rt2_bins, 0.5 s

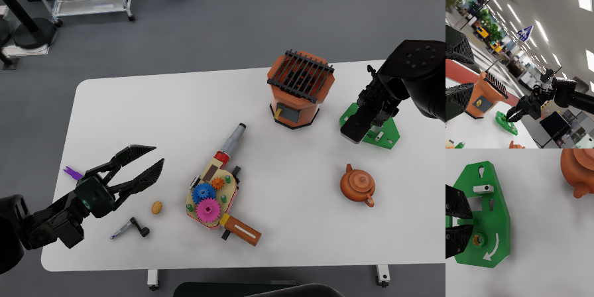R 608 -313 49, 19 -17 -97, 64 77 -1, 8. L 426 198 239, 59 -81 1, -58 -43 -69, 28. Camera 155 -3 854, 42 9 -90, 3 -100 -9

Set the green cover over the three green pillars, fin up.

0 113 155 211 139 135 193 255 128 128 128 128 128 128 177
